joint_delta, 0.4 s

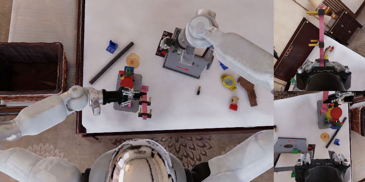R joints 75 49 -99 101 10 27 -54, 517 -126 394, 29 21 -93, 18 95 27, 51. L joints 8 -27 56 -112 0 -29 7, 361 -37 258, 12 -97 -22, -59 11 -80, 12. Camera 51 11 1278, 31 -1 -95, 0 -100 1

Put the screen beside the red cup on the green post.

R484457488486410513550500 L500513517501431500550488
